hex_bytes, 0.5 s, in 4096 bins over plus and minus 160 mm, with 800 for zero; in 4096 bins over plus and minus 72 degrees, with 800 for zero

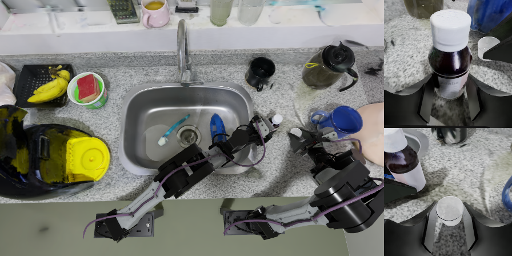R 396 793 246, -38 14 91, 92 -1 39, 40. L 302 802 278, 87 -2 49, 49 0 -87, 47. Camera 1001, -1 95 32, 100 1 0

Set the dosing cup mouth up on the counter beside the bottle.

7977FF80F800800800AEE800800800800800800F92
